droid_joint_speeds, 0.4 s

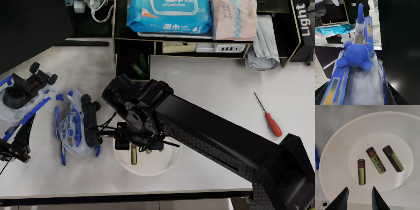R joints 45 115 92 -59 0 45, 288 -6 69, 8 9 -99, 1 -100 -9, 29. L joints 6 72 13 60 38 -169, 336 240 175, 86 -51 -1, 51 84 17, 71. Camera -5 -2 849, 45 -6 -89, -4 -100 5

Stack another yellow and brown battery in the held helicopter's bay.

[0.00, 0.00, 0.00, 0.00, 0.00, 0.00, 0.66, 0.00, 0.00, 0.00, -0.01, 0.01, 0.00, 0.65]
